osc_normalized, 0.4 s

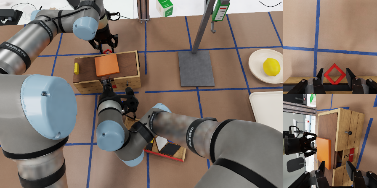R 528 147 139, 83 17 -54, -53 -10 -84, 50. L 757 182 65, -4 0 -100, 8 -100 0, 51. Camera 177 -12 798, 42 4 -91, -2 -100 -5

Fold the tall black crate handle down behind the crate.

[0.000, 0.000, 0.000, 0.000, 0.000, 0.000, -0.13, -0.005, 0.004, -0.023, 0.001, -0.014, 0.000, 0.75]
